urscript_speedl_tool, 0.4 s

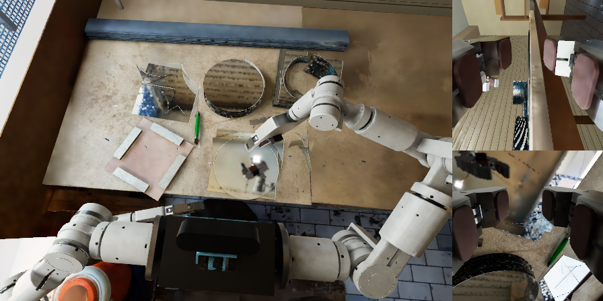R 127 935 327, -33 94 -3, -87 -32 -38, 51. L -101 1083 87, 98 -1 18, 1 100 3, 51. Camera 1088, 1 95 31, 100 -1 0

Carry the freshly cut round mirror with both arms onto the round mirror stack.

speedl(in_tool([0.308, -0.054, -0.023, -0.09, 0.36, -0.35]), a=5) # right
rq_move(127) # right
speedl(in_tool([0.000, 0.000, 0.000, 0.00, 0.00, 0.00]), a=5) # left
rq_move(128) # left
